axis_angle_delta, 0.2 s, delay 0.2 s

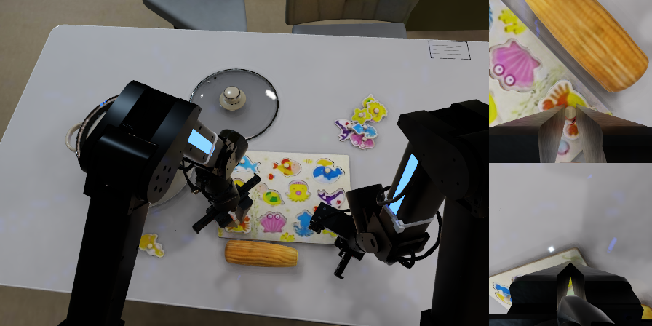R 239 -175 23, 29 10 -95, -81 55 -19, 0. L 274 60 35, -21 -18 -96, -64 76 0, 11. Camera -1 0 850, 46 5 -89, -1 -100 -6

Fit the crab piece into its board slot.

right position: -1.3 -0.4 -0.5; rotation: -0.32 0.95 0.04 3.1
left position: 0.4 0.1 -0.5; rotation: 0.71 -0.71 -0.01 0.8; gripper: 0.0
